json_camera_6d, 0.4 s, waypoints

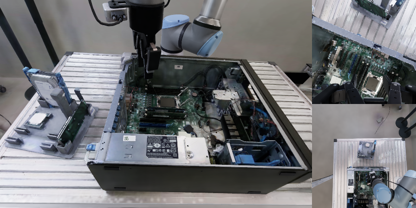R -30 -97 455, -6 69 72, -35 -69 63, 58. Camera 476, 6 -69 -72
{"arm": {"position": [-0.030, -0.097, 0.455], "rotation": [-0.934, 0.221, -0.282, -0.354, -0.692, 0.629], "gripper": 0.058}}

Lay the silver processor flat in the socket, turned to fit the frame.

{"arm": {"position": [-0.165, -0.082, 0.404], "rotation": [-0.769, 0.431, -0.472, -0.636, -0.583, 0.506], "gripper": 0.058}}
